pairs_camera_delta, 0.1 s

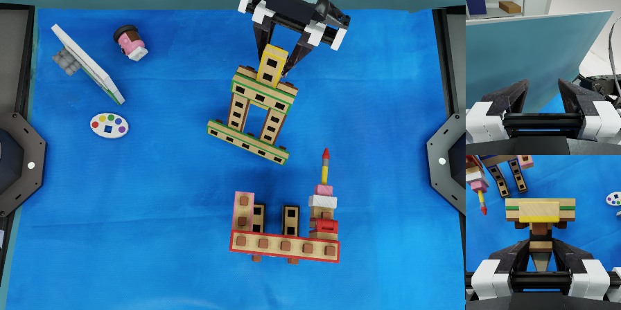R 67 -143 620, -26 72 64, -92 -40 7, 31. L -17 -353 444, 72 -59 36, 69 61 -39, 47. Camera 770, 1 -23 -97

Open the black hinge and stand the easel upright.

R: position x=+2 y=-2 z=+7 rotation rx=-2.7 ry=-0.6 rz=+0.1 grip=-31 | L: position x=+0 y=+0 z=+0 rotation rx=+0.0 ry=+0.0 rz=+0.1 grip=+1
